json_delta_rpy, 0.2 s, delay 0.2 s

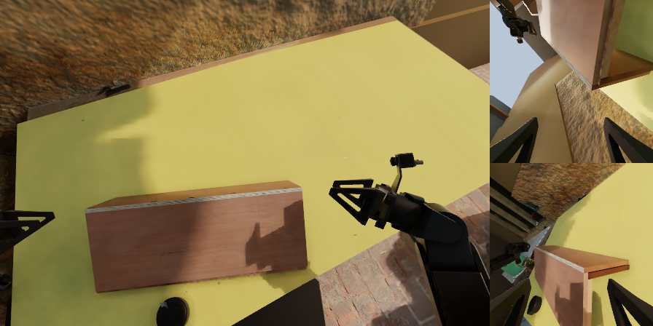R 396 -167 174, 47 86 -20, 52 -45 -73, 80. L 332 423 167, 44 -87 -23, 45 44 -78, 69. Base. Camera 219 26 591, 50 0 -87, 0 -100 0

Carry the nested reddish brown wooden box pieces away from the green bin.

{"right": {"grip": 0.81}, "left": {"position": {"x": -2.2, "y": -1.7, "z": -1.9}, "rotation": {"roll": -0.9, "pitch": -0.1, "yaw": 0.7}}}
